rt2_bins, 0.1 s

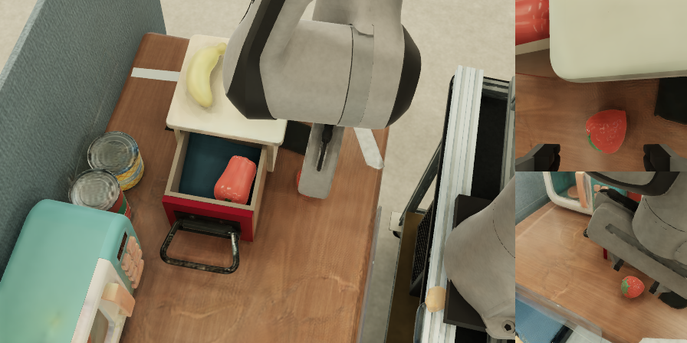R 249 -71 62, 4 30 -95, -1 -95 -30, 60. Camera 241 316 796, 10 -43 -89, -97 -22 0

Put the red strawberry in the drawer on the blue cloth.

0 128 129 125 128 128 128 53
